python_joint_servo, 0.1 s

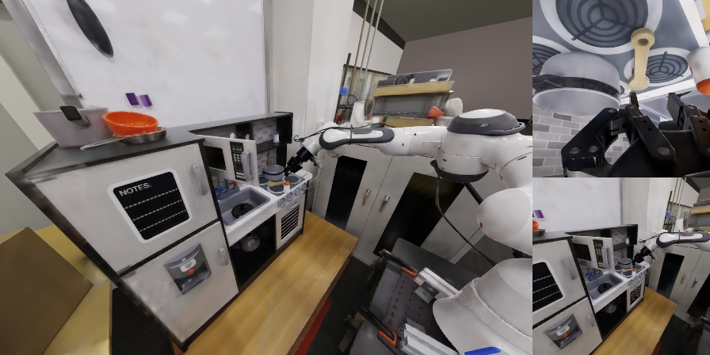R joints -77 82 78 -95 -45 133 -57, 725 -124 76, 41 58 -71, -81 59 1, 40. Camera 227 451 464, 67 -57 -48, -67 -74 -4
arm.servo_j([-1.345, 1.424, 1.369, -1.651, -0.779, 2.316, -1.000])
arm.gripper.move(0.040)

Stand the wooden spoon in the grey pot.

arm.servo_j([-1.339, 1.425, 1.389, -1.594, -0.735, 2.232, -1.094])
arm.gripper.move(0.041)
